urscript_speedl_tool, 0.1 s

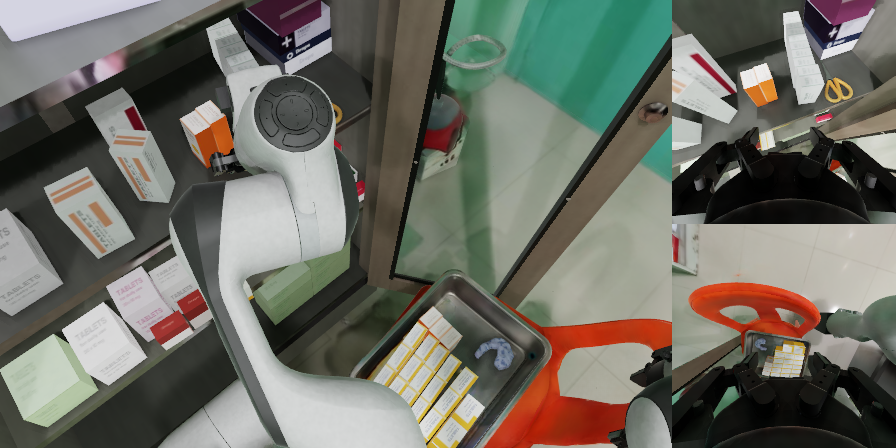R 394 696 113, -1 100 0, -57 -1 -82, 85. L -118 594 456, -25 83 49, 93 7 36, 79. Camera 1164, 0 87 50, 100 0 0

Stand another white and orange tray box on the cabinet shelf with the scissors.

speedl(in_tool([0.000, 0.000, 0.000, 0.00, 0.00, 0.00]), a=5) # right
rq_move(0) # right
speedl(in_tool([-0.076, 0.092, 0.026, -0.18, 0.01, 0.34]), a=5) # left
rq_move(19) # left
